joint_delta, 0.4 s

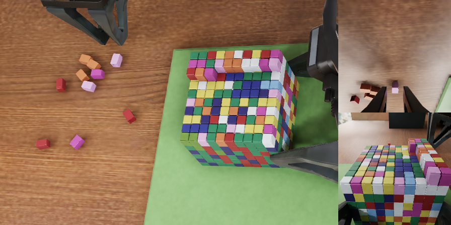R joints 15 135 48 58 -74 -28, 326 10 28, -2 99 -14, 100 2 0, 81. L joints -7 144 122 -84 1 -3, 411 202 28, -28 2 -96, -6 -100 0, 17. Camera 25 -203 698, 37 41 -83, 18 -91 -37

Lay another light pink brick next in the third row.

R500500500500500500498 L494509485510495508501
